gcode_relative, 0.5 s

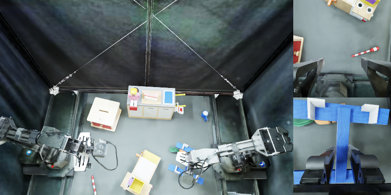R -19 -235 93, 4 -10 -99, -31 -95 8, 22. L -36 236 287, -1 -26 -97, -100 0 1, 65. Camera -214 14 1245, 44 -1 -90, 2 -100 2

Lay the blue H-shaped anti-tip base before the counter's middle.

T1 G91 G1 X37.2 Y42.1 Z20.5 A-0.1 B0.7 C-0.4 S0.0
